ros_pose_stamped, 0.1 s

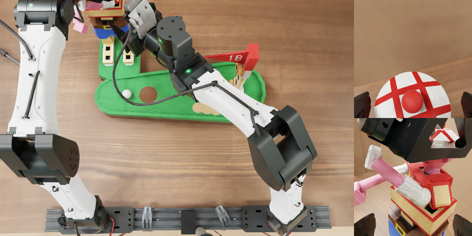R 474 155 283, 68 73 -8, 73 -68 8, 70. L 559 209 337, 83 -25 -50, -28 -96 1, 84. Camera 32 22 907, 28 1 -96, -1 -100 -1
right_pose: {position: {x: 0.4740, y: 0.1545, z: 0.2833}, orientation: {x: -0.662, y: -0.319, z: -0.632, w: 0.246}}
right_gripper: {position: 0.0698}
left_pose: {position: {x: 0.5592, y: 0.2091, z: 0.3370}, orientation: {x: 0.856, y: -0.122, z: 0.497, w: 0.074}}
left_gripper: {position: 0.0838}

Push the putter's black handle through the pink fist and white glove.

right_pose: {position: {x: 0.4741, y: 0.1546, z: 0.2831}, orientation: {x: -0.662, y: -0.319, z: -0.632, w: 0.246}}
right_gripper: {position: 0.0702}
left_pose: {position: {x: 0.5481, y: 0.2178, z: 0.3474}, orientation: {x: 0.854, y: -0.121, z: 0.501, w: 0.068}}
left_gripper: {position: 0.0840}
